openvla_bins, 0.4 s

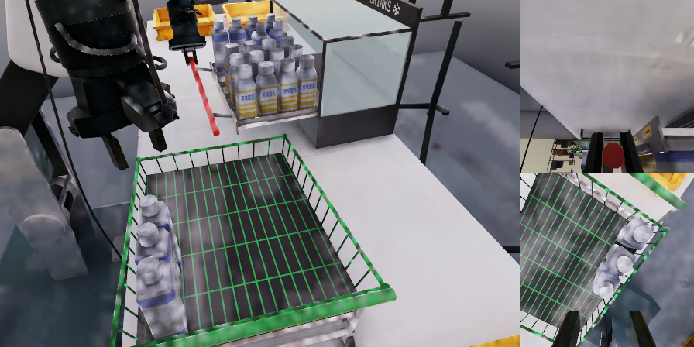R -157 -31 463, 15 84 53, -72 46 -52, 46. L -225 -366 1164, 18 98 9, 96 -19 19, 15. Camera 575, -3 -77 -63

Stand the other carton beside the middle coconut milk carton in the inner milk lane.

129 174 131 122 134 125 248 128 128 128 128 128 128 0
